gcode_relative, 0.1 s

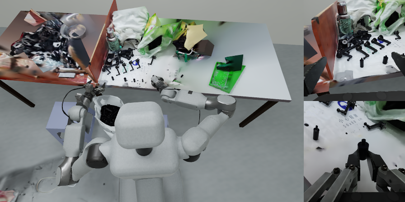R 634 -83 66, 85 21 -48, 44 -78 44, 16. L 543 322 176, 93 -27 -24, -27 -96 0, 100. Camera -166 -37 1136, 48 -1 -88, -5 -100 -2

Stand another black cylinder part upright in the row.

T1 G91 G1 X-2.1 Y9.4 Z-1.5 A6.6 B0.1 C-2.5 S0.0
